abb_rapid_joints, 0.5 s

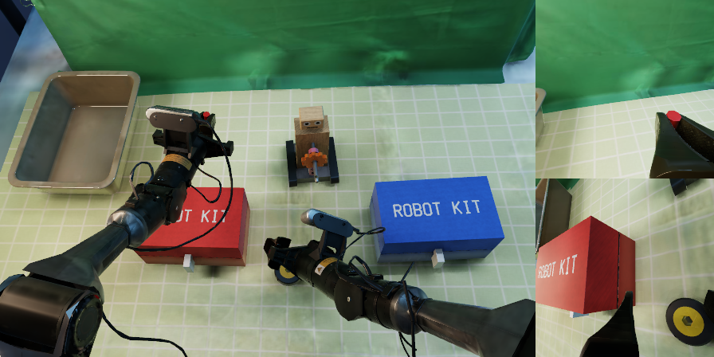R joints 55 103 -50 48 -12 14, 289 50 68, 54 52 -66, 1 -79 -62, 74. L joints -12 102 -56 0 -24 0, 501 202 176, 94 -18 -30, -19 -98 0, 11. Camera -2 5 851, 49 10 -87, 5 -100 -8
T_ROB_R: MoveAbsJ [55.2,103.3,-50.3,48.0,-11.6,14.1], vmax, fine, tool0;
T_ROB_R: g_MoveTo 74.1;
T_ROB_L: MoveAbsJ [-11.6,101.6,-55.7,-0.1,-24.4,-0.3], vmax, fine, tool0;
T_ROB_L: g_MoveTo 11.5;

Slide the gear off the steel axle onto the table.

T_ROB_R: MoveAbsJ [56.8,106.4,-50.9,55.6,-33.4,-7.9], vmax, fine, tool0;
T_ROB_R: g_MoveTo 78.8;
T_ROB_L: g_MoveTo 0.0;
